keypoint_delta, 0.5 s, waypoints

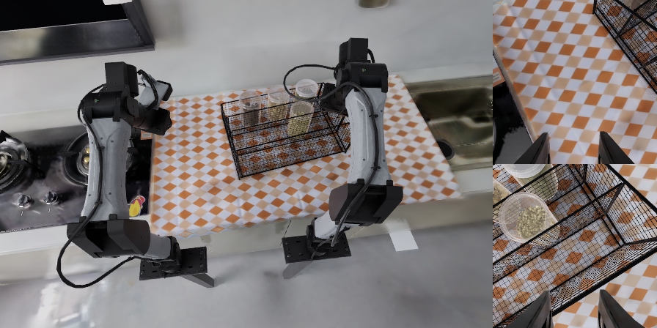R 239 595 507, 10 88 46, 96 4 -28, 32. L -247 593 460, 14 85 51, 95 3 -32, 32. Camera 891, -2 88 48, 100 2 0

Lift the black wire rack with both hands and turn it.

R495533585594492497550495439 L609531579551496438598494485
